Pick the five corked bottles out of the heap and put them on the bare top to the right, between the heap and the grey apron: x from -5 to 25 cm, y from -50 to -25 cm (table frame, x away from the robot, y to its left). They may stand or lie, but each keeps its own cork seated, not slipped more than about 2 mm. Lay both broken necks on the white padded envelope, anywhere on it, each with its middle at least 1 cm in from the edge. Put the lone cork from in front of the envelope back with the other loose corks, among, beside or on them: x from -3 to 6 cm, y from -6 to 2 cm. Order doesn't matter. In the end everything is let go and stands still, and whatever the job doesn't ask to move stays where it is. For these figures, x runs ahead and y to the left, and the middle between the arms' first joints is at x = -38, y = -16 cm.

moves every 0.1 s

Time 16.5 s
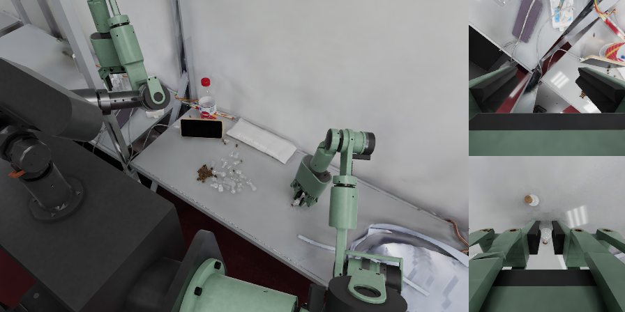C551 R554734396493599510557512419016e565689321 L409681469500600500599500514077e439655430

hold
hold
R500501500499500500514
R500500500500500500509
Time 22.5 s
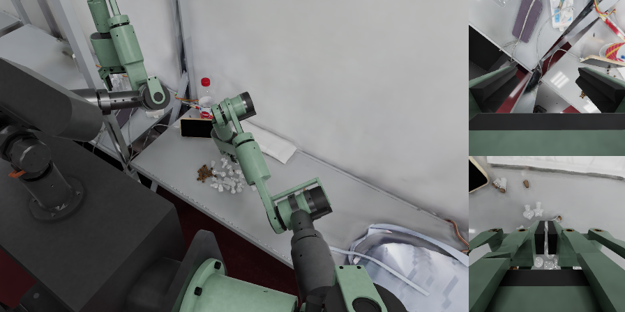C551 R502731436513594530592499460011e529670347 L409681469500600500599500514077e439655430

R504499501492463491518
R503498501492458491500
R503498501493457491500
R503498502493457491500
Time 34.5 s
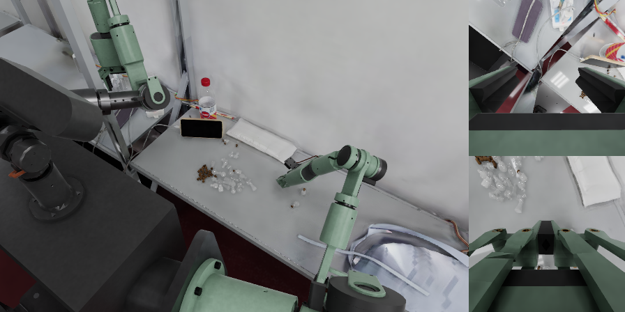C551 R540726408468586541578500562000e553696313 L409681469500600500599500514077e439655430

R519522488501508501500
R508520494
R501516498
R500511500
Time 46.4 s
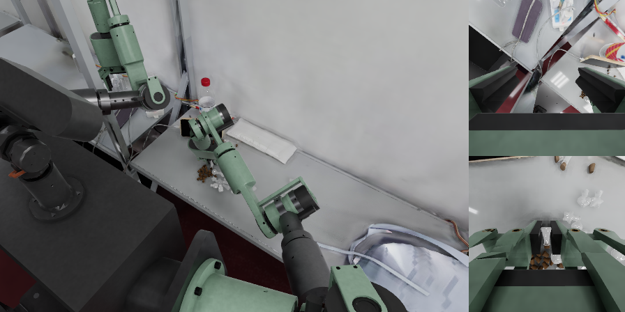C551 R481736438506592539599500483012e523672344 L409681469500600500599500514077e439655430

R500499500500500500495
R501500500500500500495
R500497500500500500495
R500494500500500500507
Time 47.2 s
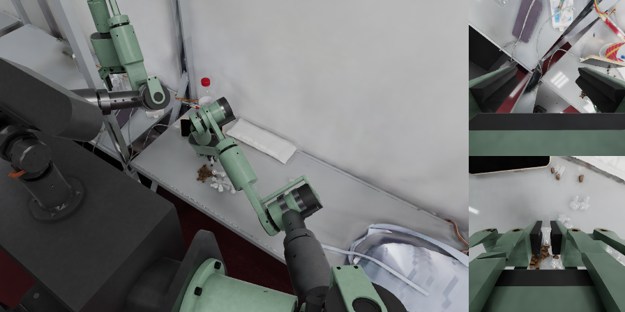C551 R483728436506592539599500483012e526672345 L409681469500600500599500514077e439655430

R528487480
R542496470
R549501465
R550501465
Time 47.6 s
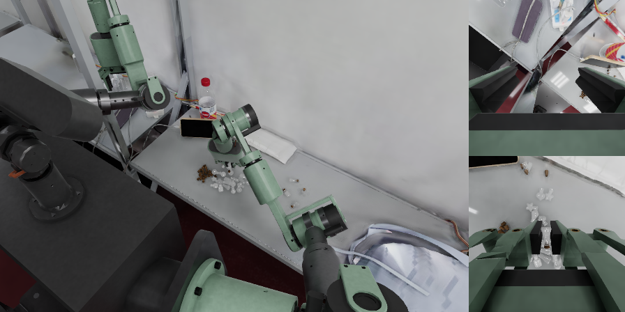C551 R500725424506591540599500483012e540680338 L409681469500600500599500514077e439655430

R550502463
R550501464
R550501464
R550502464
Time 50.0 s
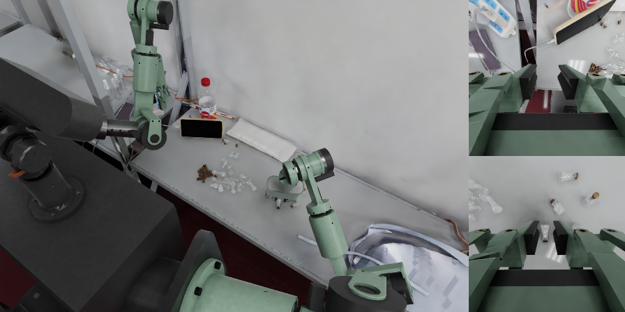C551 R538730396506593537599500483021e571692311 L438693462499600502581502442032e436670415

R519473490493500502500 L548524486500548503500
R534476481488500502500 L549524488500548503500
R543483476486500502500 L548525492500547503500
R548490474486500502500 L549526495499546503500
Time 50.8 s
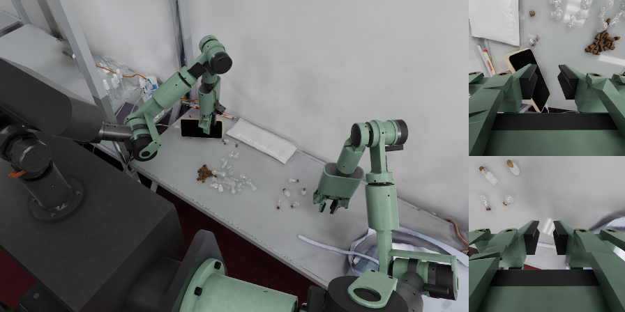C551 R572719378500600501599500483021e589679317 L481717460494600504454501411032e430672420

R522496488496500501500 L538532511500519501500
R514498493 L526533511501503500500
R506499497 L512525508e497496510
R502499499 L501517505e492501512
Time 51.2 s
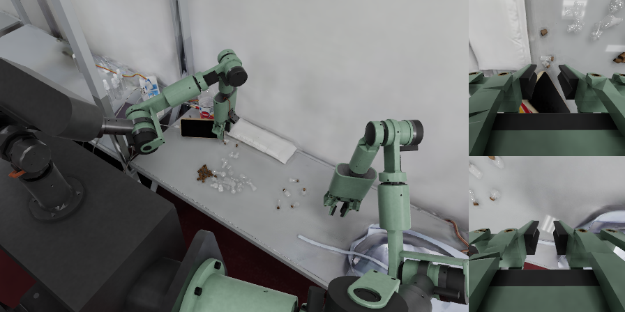C551 R577718376500600499599500483021e592677315 L490728464495600506446502416032e431668424

L498508503
L499502500
hold
hold
L504500498498500499500
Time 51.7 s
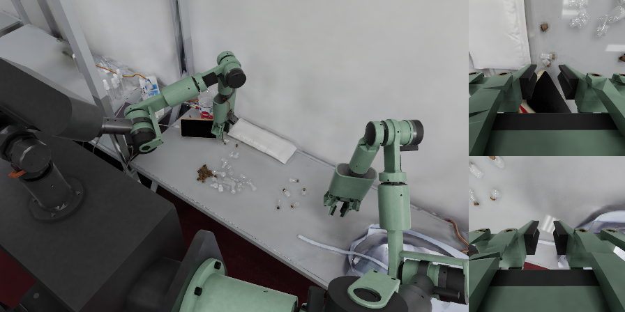C551 R577718375500600499599500483021e592677315 L490730465495600505446501416032e430669425

L507500496497500497500
L508500495496500497500
L508500494496500497500
L504504497e494500509
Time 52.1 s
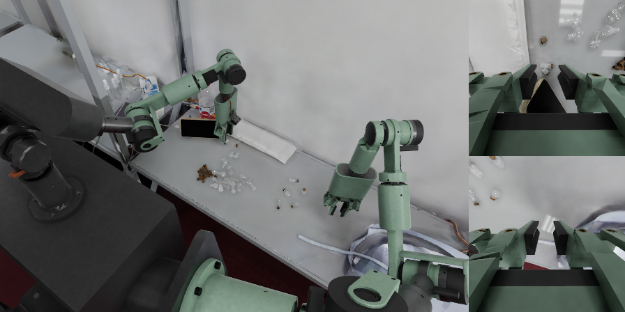C551 R577718375500600499599500483021e592677315 L493730462499600500446499416032e430668426

L501508499e492501510
L500513500
L500516500
L499513499
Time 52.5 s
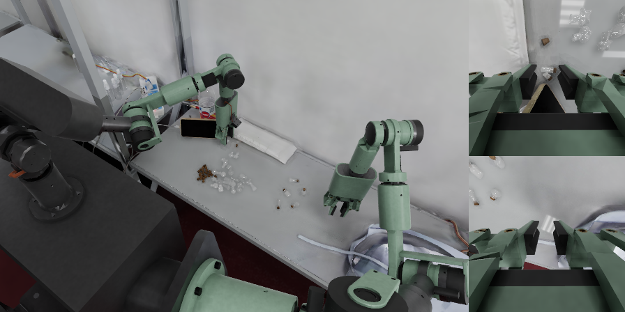C551 R577718375500600499599500483021e592677315 L493735463500600500446500416032e428669428

L499510499
L500507500e495500507
L500504500e495498509
hold
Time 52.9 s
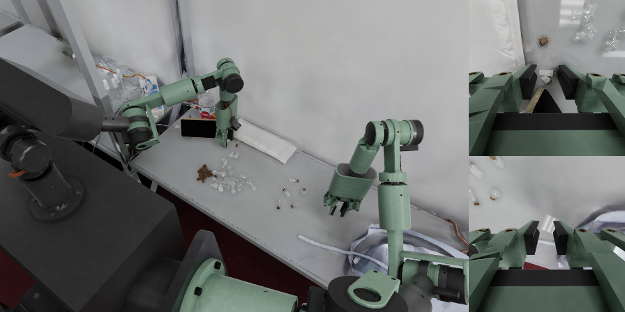C551 R577718375500600499599500483021e592677315 L493738462499600500445500416032e426669429

hold
hold
hold
L500501500500500500495
L500503500500500500495
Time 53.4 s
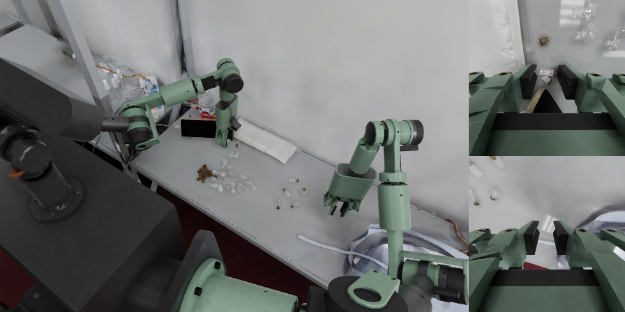C551 R577718375500600499599500483021e592677315 L493738463500600500445500416030e426669429

L500502500500500500495
L500500500500500500494
L499501499500500500494
L499501499500500500494
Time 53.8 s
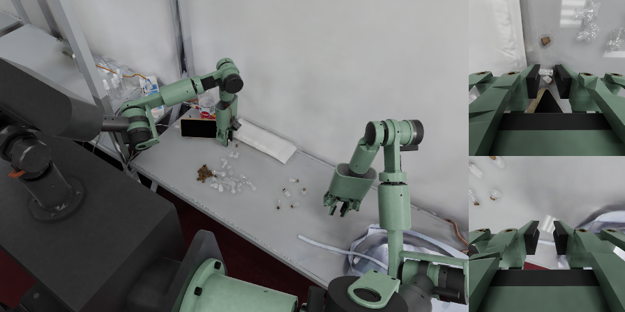C551 R577718375500600499599500483021e592677315 L494738463500600500446500416022e426669429

L500500500500500500494e497498506
L500500500500500500494e497498506
L499501500500501500494
L499501500500501500495
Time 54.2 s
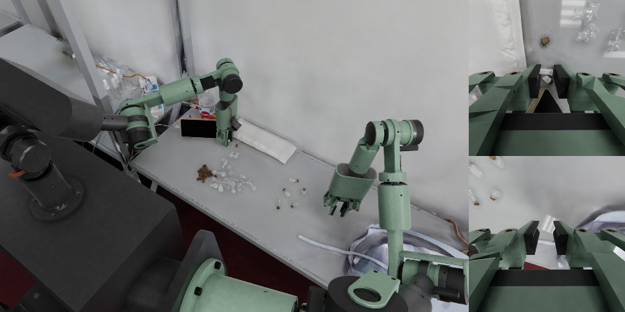C551 R577718375500600499599500483021e592677315 L493738463500600500446500416019e425669430

L500501500500500500495
L500501499500500500507
L499497500
L500494500
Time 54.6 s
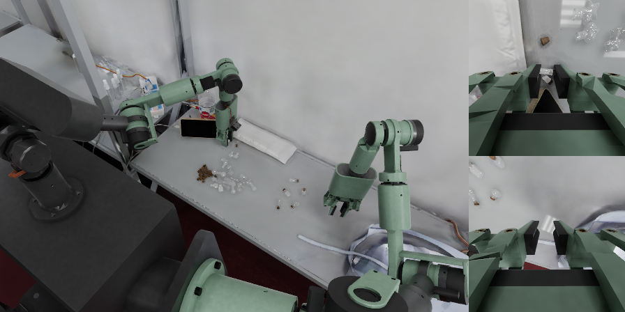C551 R577718375500600499599500483021e592677315 L493738463500600500446500416019e425669431

L500488500
L500483500
L504479501e501489511
L507477501500499499500e502486511
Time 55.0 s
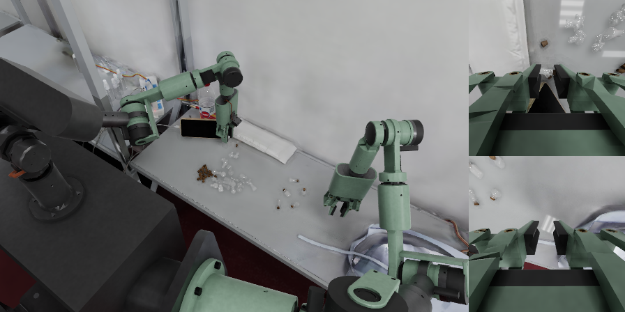C551 R577718375500600499599500483021e592677315 L494730462500600500446500416019e427665432

L524483503501497497500
L540491505502496496500
L545495505502497496500
L544499505502497496500
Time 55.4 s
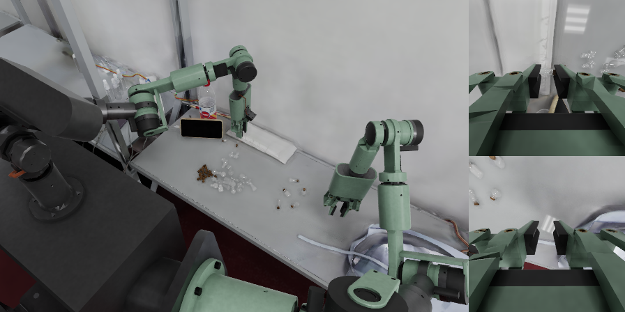C551 R577718375500600499599500483021e592677315 L509728465505600502450505413019e435655431

L533504504502498497500
L522507503
L511508502
L503508501
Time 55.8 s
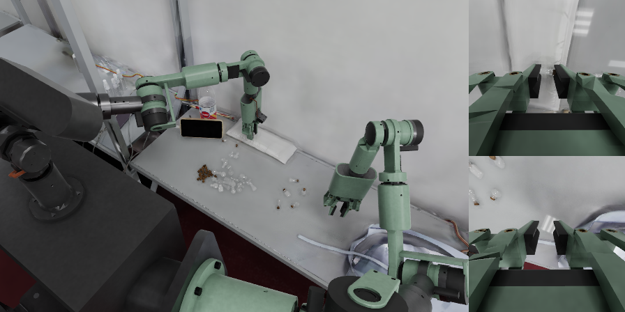C551 R577718375500600499599500483021e592677315 L517731466506600504451507413019e443646428

L501506501
L500504502
L500501502e497500505
Le496501505
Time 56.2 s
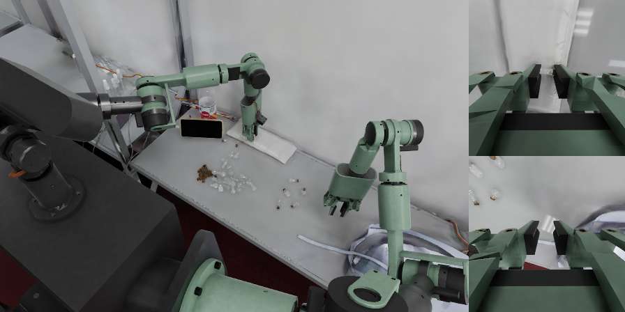C551 R577718375500600499599500483021e592677315 L517733465506600504450506413019e443645427

hold
hold
hold
hold
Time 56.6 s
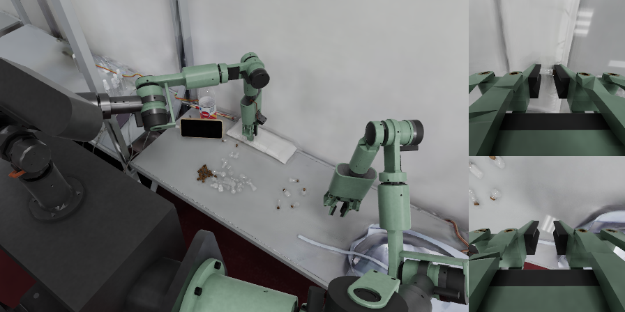C551 R577718375500600499599500483021e592677315 L517732466506600504451506413019e442645428

hold
hold
hold
L500500500500499499514
L500500500500499500508
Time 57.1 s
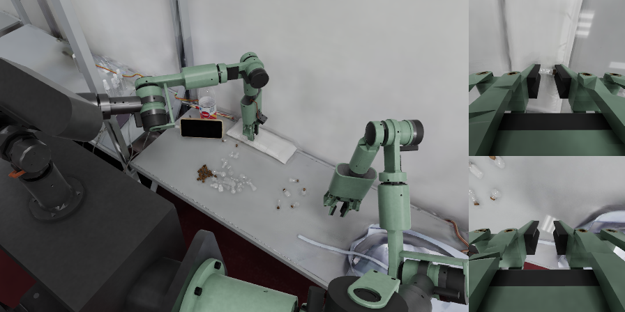C551 R577718375500600499599500483021e592677315 L517732466507600504452507413024e442646428

L499499500500500500506
L501495500
L500494500
L500492500
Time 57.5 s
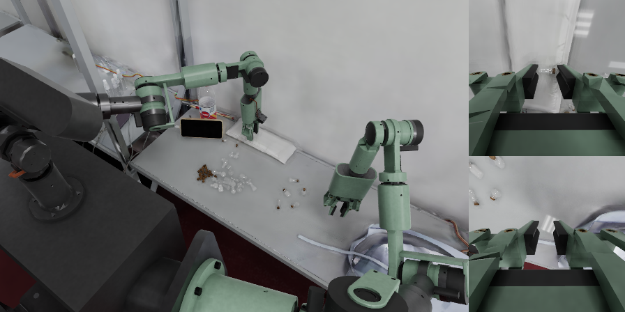C551 R577718375500600499599500483021e592677315 L517731466507600504451507413028e441647429

L487488499500511502500
L475485499500522503500
L462492499500533504500
L449502498500542506500
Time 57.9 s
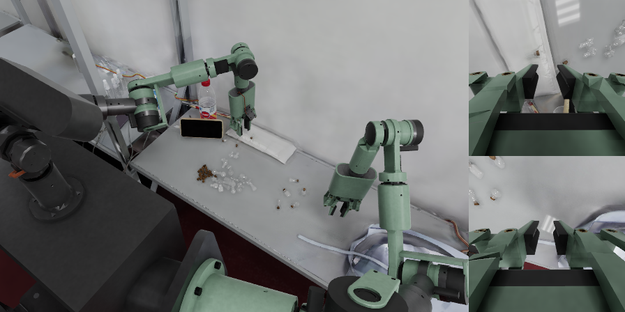C551 R577718375500600499599500483021e592677315 L506725465504600502420504441028e433654435

L452509498499538505500e462527522
L457513498499532504500e465522519
L473515500500517502500
L490516501
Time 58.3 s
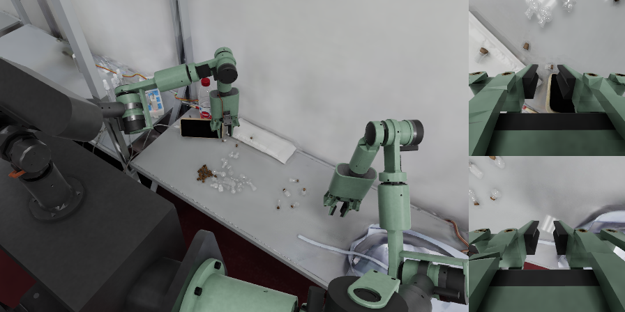C551 R577718375500600499599500483021e592677315 L491730464499600500403499475028e421663441

L497510500
L499503499
hold
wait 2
Le505508489
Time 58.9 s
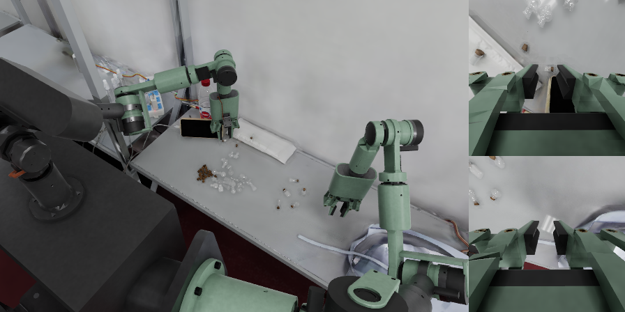C551 R577718375500600499599500483021e592677315 L492731464500600500403500475028e421664440

Le511513477
Le515513472
hold
L497503497
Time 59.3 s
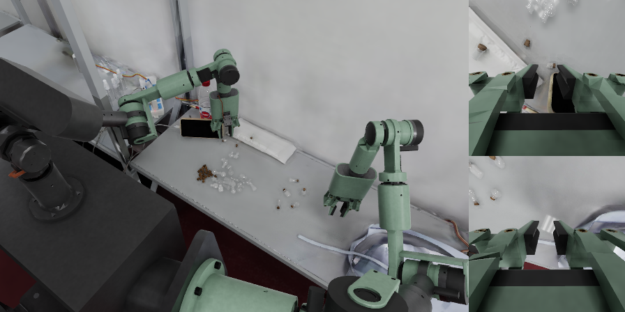C551 R577718375500600499599500483021e592677315 L492731465500600502404501474028e424667434

L497503494
L498502496
L499502497
L499501498
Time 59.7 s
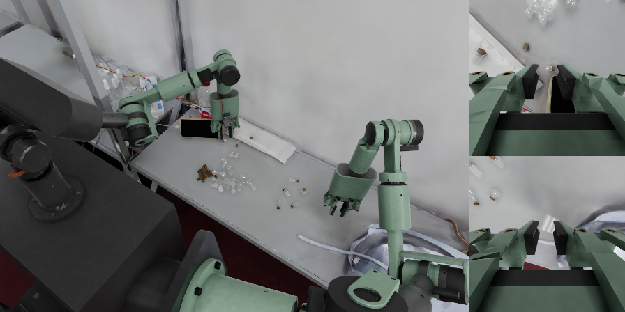C551 R577718375500600499599500483021e592677315 L492731464500600500403500474028e425668432

hold
hold
hold
L499503499
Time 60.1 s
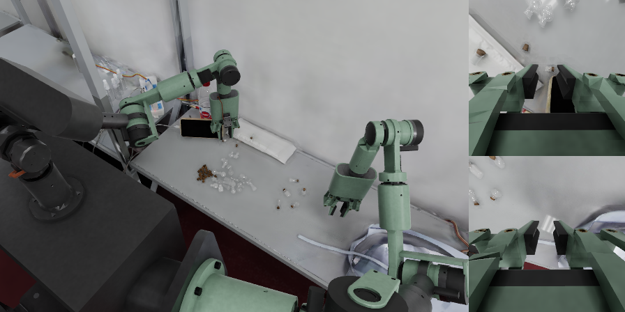C551 R577718375500600499599500483021e592677315 L492732464500600500403500474028e425668432

L498506498
L498510499
L499512500
L500510500e495499506
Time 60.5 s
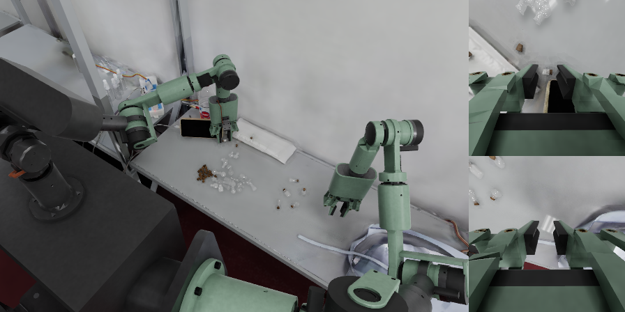C551 R577718375500600499599500483021e592677315 L491736463500600500403500475028e424670431

L500508500e495498508
L500505501
L500503500
hold
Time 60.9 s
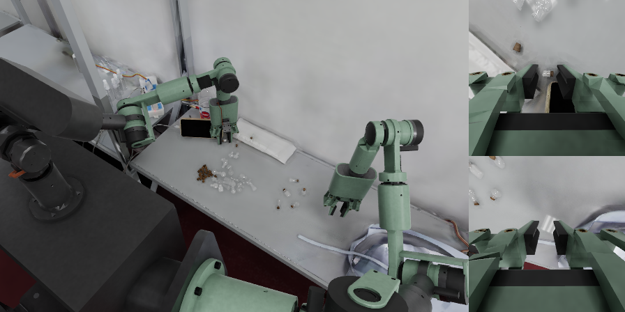C551 R577718375500600499599500483021e592677315 L491738463499600501403500475028e422670433

hold
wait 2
L500499500500500500495
L500499500500500500495
L500499500500500500494
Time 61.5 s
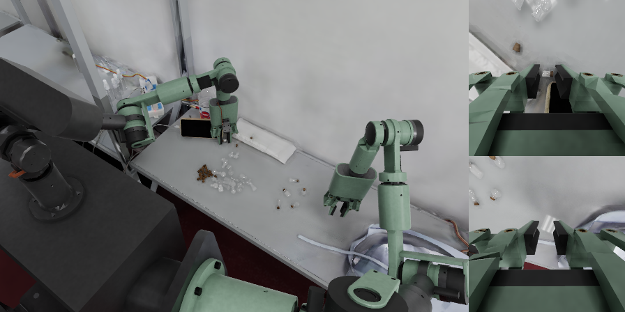C551 R577718375500600499599500483021e592677315 L491738463499600501403500475023e422670433

L500499500500499500494
L500499500500499500495
L500500500500500500494e498497506
L500500500500500500494e498497506
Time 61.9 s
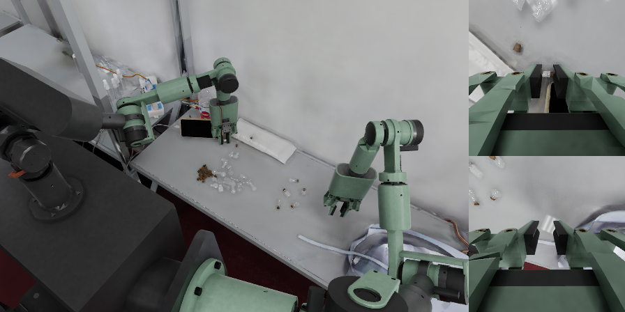C551 R577718375500600499599500483021e592677315 L491738463500600500403500474016e422669434

L499500500500500500495
L500500500500500500495
L500500500500500500495
L500500500500500500495
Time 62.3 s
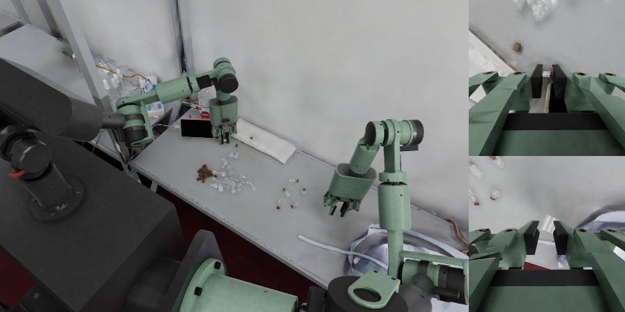C551 R577718375500600499599500483021e592677315 L491738463500600501403500474014e422669434

L500500500500500500507
L500496500
L500493500
L500489500
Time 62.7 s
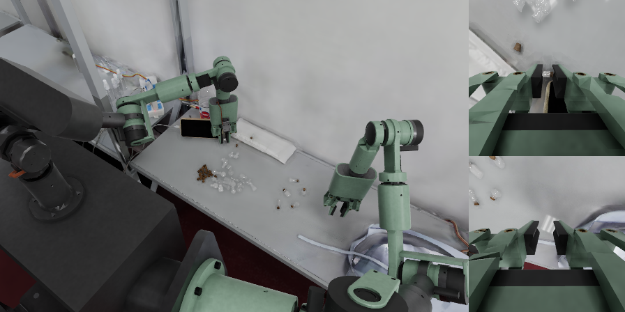C551 R577718375500600499599500483021e592677315 L491736463499600501403500474014e422668434

L500484500
L508478503500487499500
L516474506501475497500e510483507
L530484510501465495500e516478503
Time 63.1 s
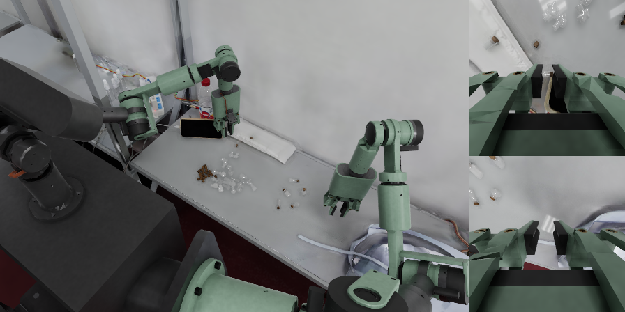C551 R577718375500600499599500483021e592677315 L495727465502600501415502448014e425663436

L540496515500456495500
L536503513500464495500
L529508509500475496500
L515511505500488498500
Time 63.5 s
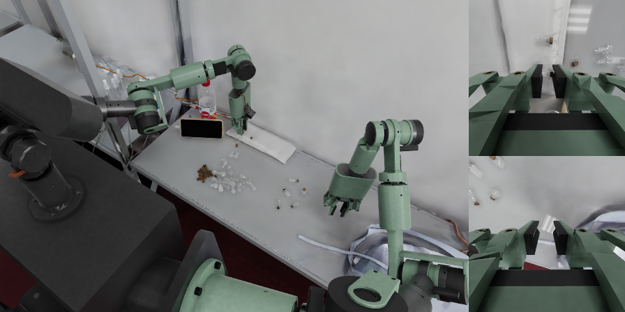C551 R577718375500600499599500483021e592677315 L508730470507600503449506414014e434655433

L505509500
L500507500
L500505500
L500502500e499496504
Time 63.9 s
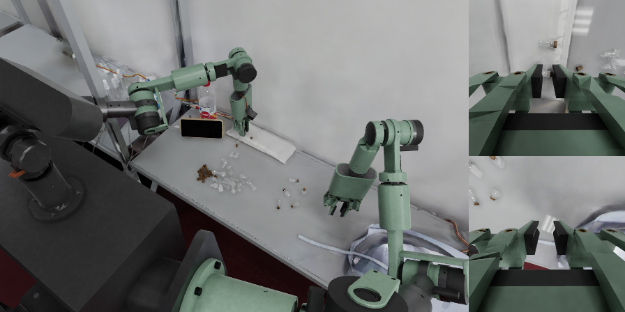C551 R577718375500600499599500483021e592677315 L509732470507600504449507414014e434655433

Le498496505
hold
hold
hold
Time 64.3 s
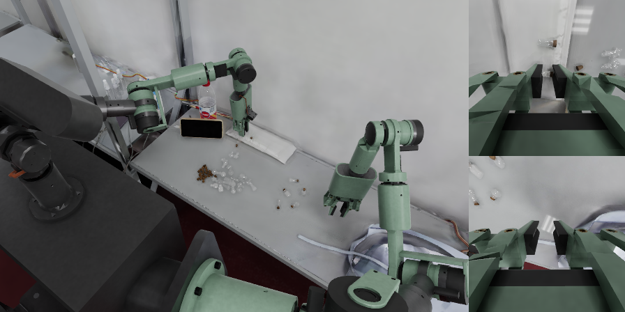C551 R577718375500600499599500483021e592677315 L509732470507600504449507414014e434655434

hold
hold
hold
L500500500500499500514
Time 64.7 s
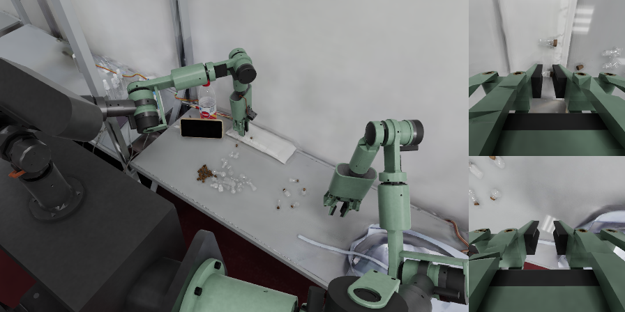C551 R577718375500600499599500483021e592677315 L509732471507600504449507414015e434655434

L500500500500499500509
L500498500500500500506
L500497500
L500494500
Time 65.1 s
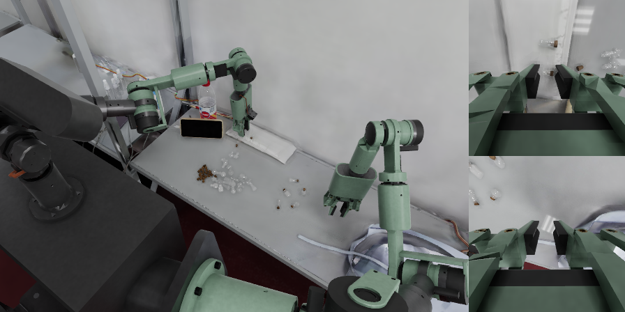C551 R577718375500600499599500483021e592677315 L509731471507600504449507414023e433654434

L500491500
L497488495498486501500e498495505
L494486490497472501500e498498505
L491491487497466502500
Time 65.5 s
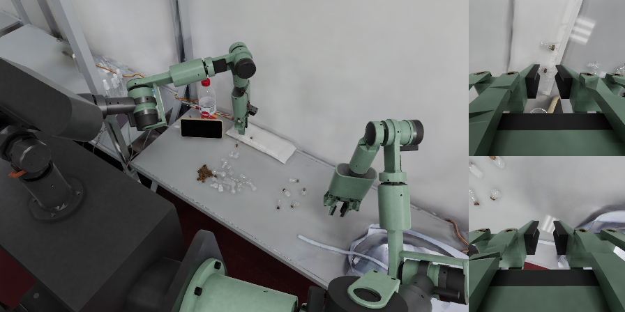C551 R577718375500600499599500483021e592677315 L508726467506600503477504403023e433654435

L489497484497462502500
L489500482497460502500
L489502482497460502500
L490508483498466502500
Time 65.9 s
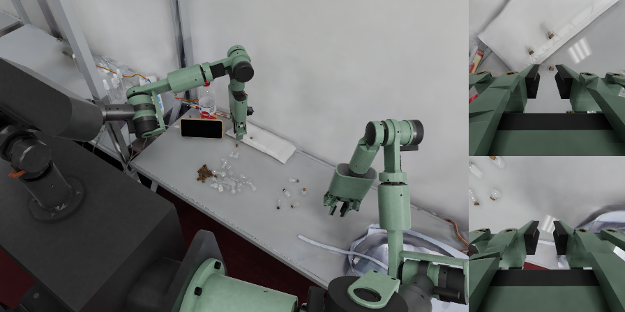C551 R577718375500600499599500483021e592677315 L503726460502600501537500407023e432659432

L490512484499470502500
L494513491499484502500e494506501
L498513497e494500506
L499506500
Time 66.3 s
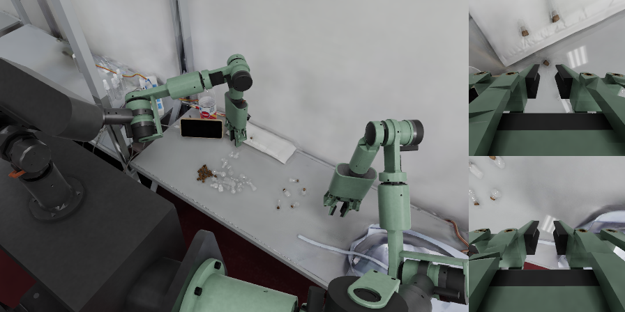C551 R577718375500600499599500483021e592677315 L501731457499600500554500416023e431661431

hold
hold
hold
L502501502
L504502504
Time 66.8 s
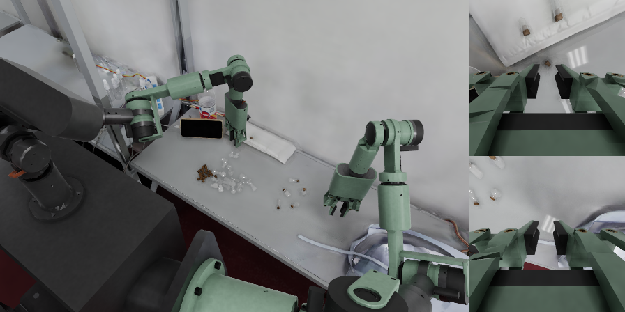C551 R577718375500600499599500483021e592677315 L501732458499600500555500416023e431661431

L503505502
L501506500
L500509500e496501505
L500511501e495500505
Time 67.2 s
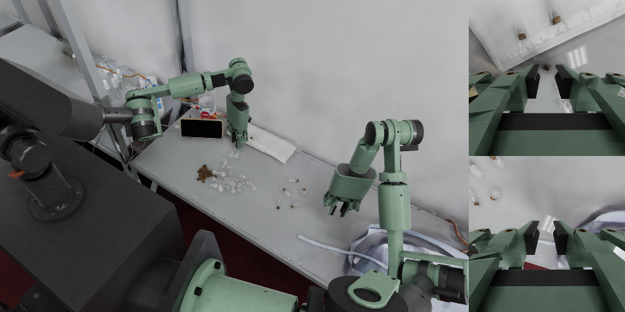C551 R577718375500600499599500483021e592677315 L502734457499600500554500416023e431660432

L500510500
L500508500
L500505500
L500502500
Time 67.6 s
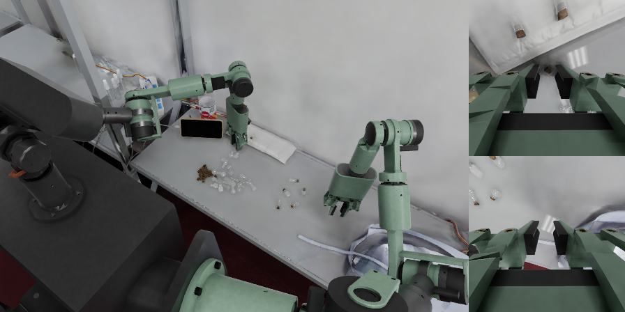C551 R577718375500600499599500483021e592677315 L502737458499600500555500416023e431661432

hold
Le497499505
Le497499505
hold
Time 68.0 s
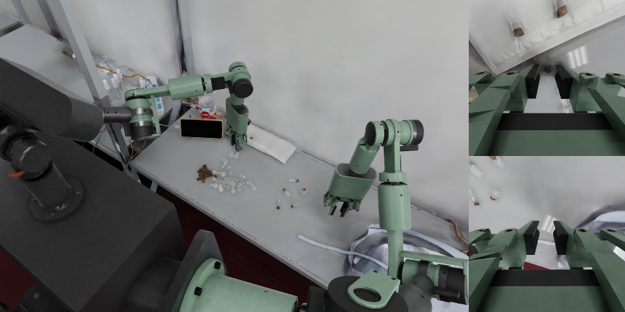C551 R577718375500600499599500483021e592677315 L502738458499600500554500416023e430660433

hold
hold
hold
L500500500500500500495
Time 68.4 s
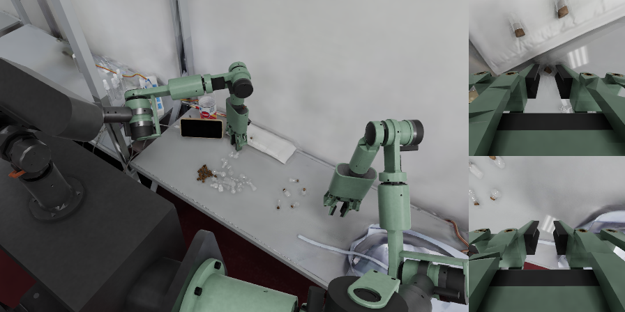C551 R577718375500600499599500483021e592677315 L502738458499600500554500416023e430660433

L500499500500500500495
L500499500500500500494
L500500500500500500494
L500500500500500500495
